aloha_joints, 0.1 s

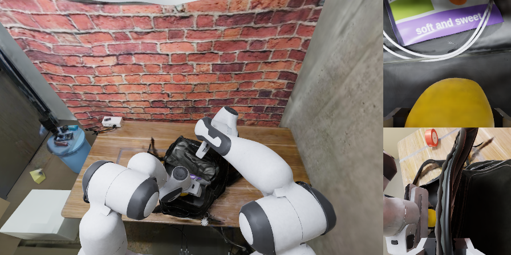R joints 28 1 -13 -123 29 119 -21, 495 -47 317, -14 41 -90, 89 -35 -29, 15. L joints -18 16 -6 -152 28 174 11, 375 39 76, 12 -4 -99, -30 -95 0, 67. Camera -47 -3 1146, 64 1 -77, 3 -100 1
[-0.307, 0.276, -0.113, -2.656, 0.492, 3.044, 0.184, 0.85, 0.497, 0.019, -0.232, -2.148, 0.512, 2.076, -0.370, 0.19]

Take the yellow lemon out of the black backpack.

[-0.236, 0.231, -0.189, -2.676, 0.435, 3.009, 0.240, 0.78, 0.497, 0.019, -0.232, -2.148, 0.512, 2.076, -0.370, 0.18]
